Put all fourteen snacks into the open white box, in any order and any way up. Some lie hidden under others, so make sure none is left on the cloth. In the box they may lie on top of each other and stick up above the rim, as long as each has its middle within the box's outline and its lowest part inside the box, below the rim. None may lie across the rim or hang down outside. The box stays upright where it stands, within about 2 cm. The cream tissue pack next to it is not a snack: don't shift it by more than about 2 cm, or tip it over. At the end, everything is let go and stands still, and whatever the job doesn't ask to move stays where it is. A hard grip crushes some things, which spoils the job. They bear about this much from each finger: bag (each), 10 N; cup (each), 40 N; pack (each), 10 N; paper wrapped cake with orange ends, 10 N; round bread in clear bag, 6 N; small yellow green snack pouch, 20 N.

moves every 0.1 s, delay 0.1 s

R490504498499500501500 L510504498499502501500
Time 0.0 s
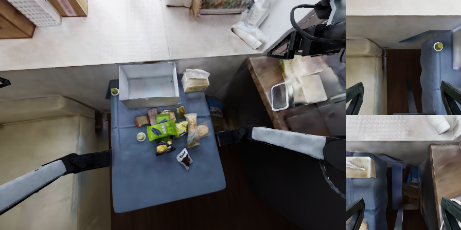C578 R601566324491588547599501515098 L382566287492589544599501515098

R479508497498500502500 L520508495498504502500
R468512495496501503500 L531510492498507504500
R464512494496503504500 L536508490499508505500
R464512494496505505500 L536508490499508506500
R465513494495506505500 L534509492499508506500
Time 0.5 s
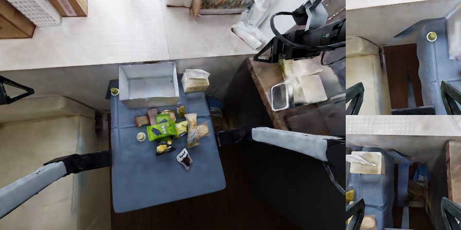C578 R589571322486590541598506520098 L394571284495592540600504503098

R464514494494507506500 L533511492498509507500
R463515495494507506500 L534511492498509507500
R475512498495507504500 L521506495500505505500
R475513498494507504500 L520506495500504505500
R470514497493506505500 L524507494499506505500
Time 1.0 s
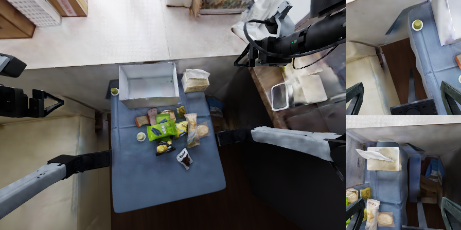C578 R575575319481592535598514517098 L408577281494593536598511486098

R462517496492505506500 L531509492498510505500
R472514497494505505500 L520507495499506504500
R472513496493505505500 L519508495498506504500
R467513495493504506500 L523510494496508505500
R458516494491503507500 L530513493495511506500
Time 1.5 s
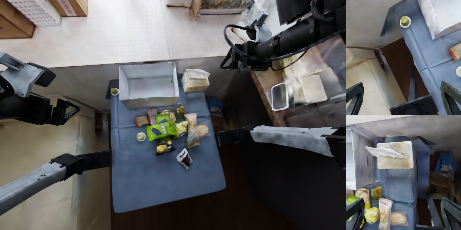C578 R563581318478593528597520512098 L420580278495594534595515472098

R469513495493503506500 L520510495497507505500
R469513494492504506500 L519509495497507504500
R465512493493504506500 L522509494497508504500
R458516492491503506500 L529512493496511505500
R469512494493503505500 L520509495497508504500
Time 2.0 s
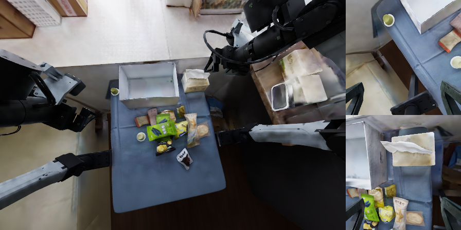C578 R548586316472594521596527509098 L431584276495596529588518456098

R469511494493503505500 L522509495497509504500
R464510494494503506500 L528510493497512504500
R462511494494502505500 L531511493496513504500
R468509495494503505500 L534511494497513503500
R472504497496503505500 L538510494497515502500
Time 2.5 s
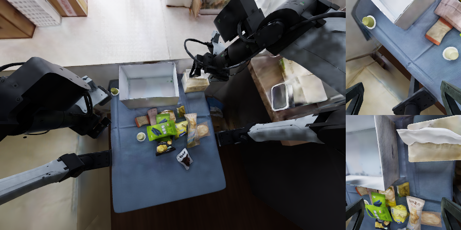C578 R536593314469594513595531505098 L442590272493597523578520441098

R476500498498502505500 L537507495498514501500
R483497499499502504500 L540506496498515500500
R489494501500501503500 L544504496498517498500
R492493502501501503500 L543504496497516498500
R492492502501500503500 L543505494496517498500
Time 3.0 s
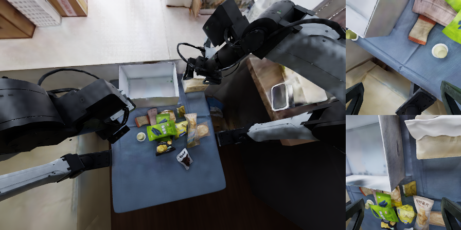C578 R531595312467594510595533502098 L455596269490598518564520426098

R492493502501500503500 L546506494496517498500
R492493502501500503500 L547507493496518497500
R493494502 L548508492496518497500
R495496501 L548508491496517497500
R498498501 L550508491496517497500
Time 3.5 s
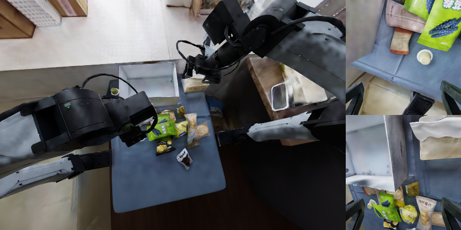C578 R529594313465593511594535502098 L470602266491599513547516413098

L538504494497513497500
L535504494498511496500
L534502495498510496500
L536503494498510496500
L532503494498509497500
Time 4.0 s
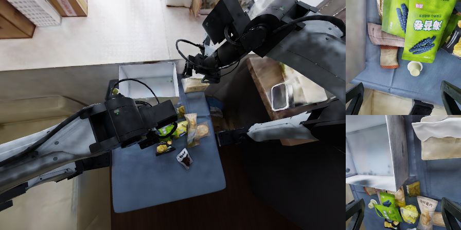C578 R529593313465593511594535502098 L482606263492599510535512407098

L527502495498508497500
L524500495499507496500
L520499496499506497500
L519499496499505497500
L519499497499505497500
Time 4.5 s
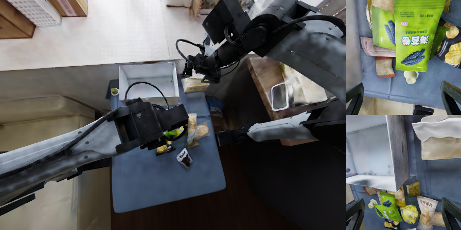C578 R529593313465593511594535502098 L489609262493599509528511405098

L518499496499505497500
L518499495499505497500
L515498496499504497500
L512498497499503497500
L511497498499503497500
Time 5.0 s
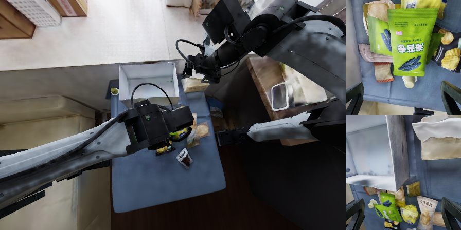C578 R529593313465593511594535502098 L492610261494599508526510404098

L510497498499503498500
L510497498500503498500
L510497498500503497500
L507498497
L504498498
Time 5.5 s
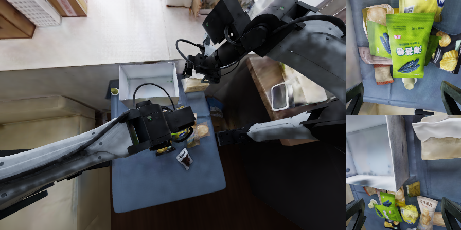C578 R529593313465593511594535502098 L494609261495600508524509403098

L503498500
L502499500
hold
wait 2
L502513500
L504526500
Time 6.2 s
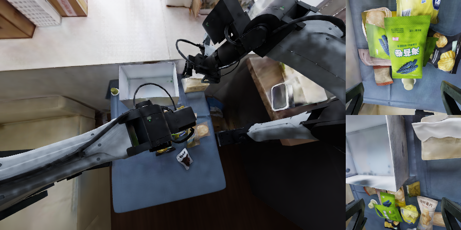C578 R529593313465593511594535502098 L495609261497600508523509403098

L499541498
L494549496498500504500
L491546496498500504500
L489540496498500504500
L489531496498500504500
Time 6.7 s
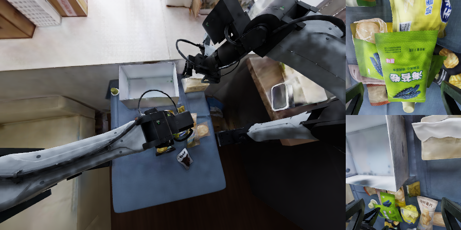C578 R529593313465593511594535502098 L499622262501600510523509403098

L490526496498499504500
L490518497499499504500
L490513497499499504500
L491509497499499503500
L491508497499499503500
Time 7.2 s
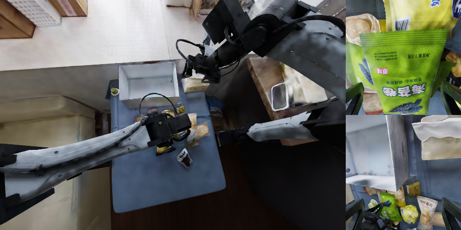C578 R529593313465593511594535502098 L498628261500600509523509403098

L491508497499499503500
L491508497499499503500
L493506498
L496503499
L498501500500500501495
L500499500500500500495
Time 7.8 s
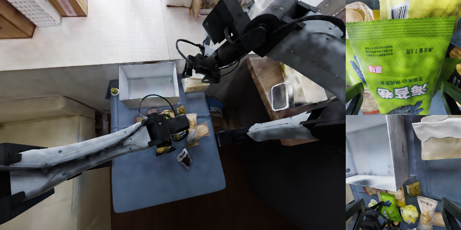C578 R529593313465593511594535502098 L496630261497600508523508403097

L500499501500500500495
L500499501500500500495
L500499500500500500495
L500499500500500500495
L500499501500500500495
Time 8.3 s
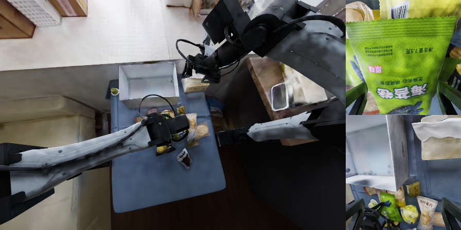C578 R529593313465593511594535502098 L496630261497600508523508403088

L500499501500500500495
L500499501500500500495
L500499501500500500495
L500499500500500500495
L500499501500500500495
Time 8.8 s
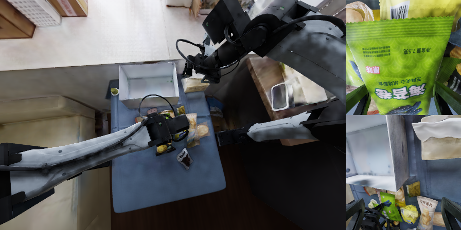C578 R529593313465593511594535502098 L496630261497600508523508403078

L501499501500500500495
L501499501500500500495
L501499501501499499495
L502499501501499499495
L500499500500500500495
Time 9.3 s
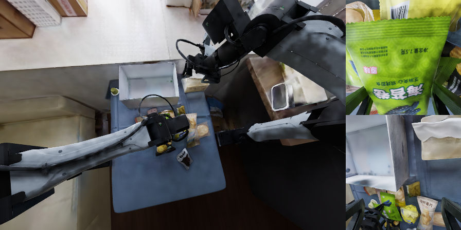C578 R529593313465593511594535502098 L496630261497600508523508403073

L500493500500500500509
L500487501
L501475501
L503465502
L504453503501500497500
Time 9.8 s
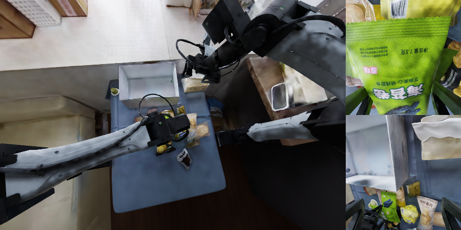C578 R529593313465593511594535502098 L495627260494600507523508403074

L504444503502500497500
L505443503502500496500
L505448503502500495500
L504466503502500496500
L503482503502500497500
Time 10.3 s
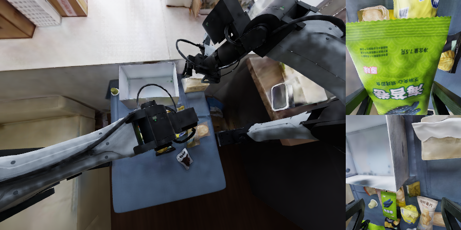C578 R529593313465593511594535502098 L495609260494600507523508403074

L501492502
L500494501
L500494501
L500495501
L501495501
L500496501
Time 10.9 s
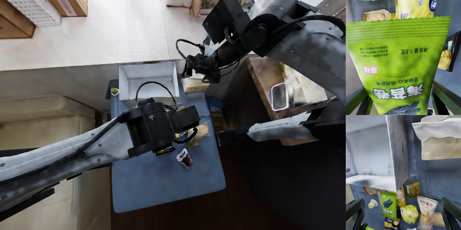C578 R529593313465593511594535502098 L496606260495600507523508403074

L500496501
L499497501
L500498500
L500497500
L499498500
L499498501
L499498501
L500498500
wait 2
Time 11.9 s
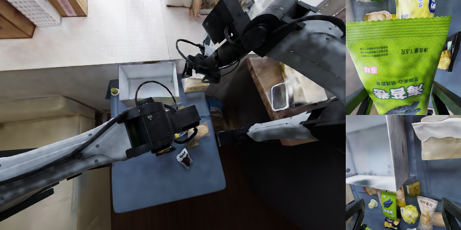C578 R529593313465593511594535502098 L496606261496600508523508403074

hold
L495496509500496500500
L489493518501492500500
L484489528502487499500
L480486536504482499500
L484487529504485499500
L485488529505483498500
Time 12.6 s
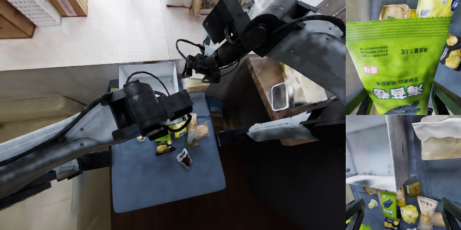C578 R529593313465593511594535502098 L490602269495599509534510407074

L483488531506481498500
L486491524504484498500
L485490526505482498500
L485489527506480497500
L482487532507477497500
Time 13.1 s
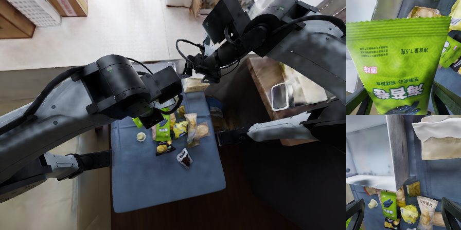C578 R529593313465593511594535502098 L485598279495599514553514417074

L480486535508475497500
L480487534508474497500
L480488534508474497500
L479490534508474497500
L479491535508474498500
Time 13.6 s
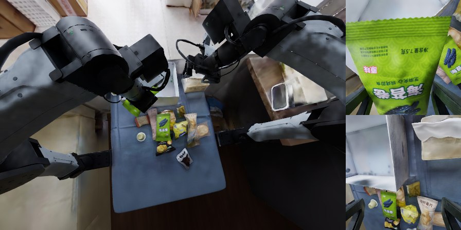C578 R529593313465593511594535502098 L477592292495597522577518439074

L479495535507474499500
L480499536506474500500
L479510538504473501500
L479518540504473501500
L479527540503473501500
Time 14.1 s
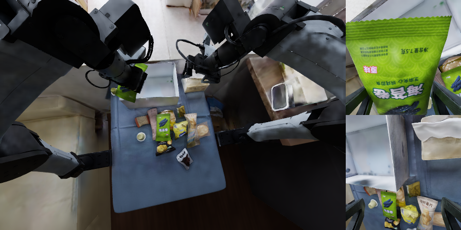C578 R529593313465593511594535502098 L468586305491595531593519469074

L479531538504474501500
L488527529503481501500
L489538520500482503500
L491550516498481504500
L490555514496482505500
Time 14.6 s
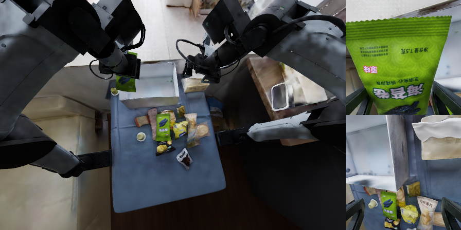C578 R529593313465593511594535502098 L462590316486593534599517496074

L490560510494485507500
L493562506493488507500
L494565503492489507500
L494553501493492507500
L493553500494494506500
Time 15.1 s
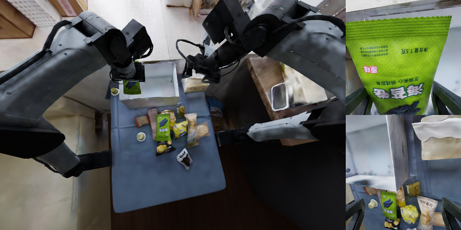C578 R529593313465593511594535502098 L461606319478593528597520510074

L494556501495496505500
L493556499494497506500
L492557497494498506500
L492559498494498505500
L491555496494498505500
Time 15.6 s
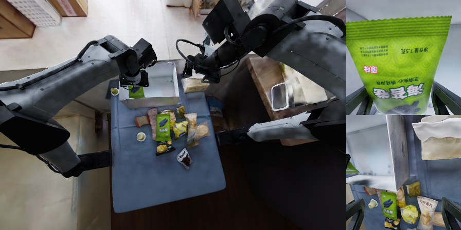C578 R529593313465593511594535502098 L461619320477593527597521513074

L490550495494498506500
R494504492500500499494 L490539495495498505500
R489507484500500498494 L491531496495498505500
R483512473499500496500 L491526496495498505500
R482517467498500493500 L492525496496498504500
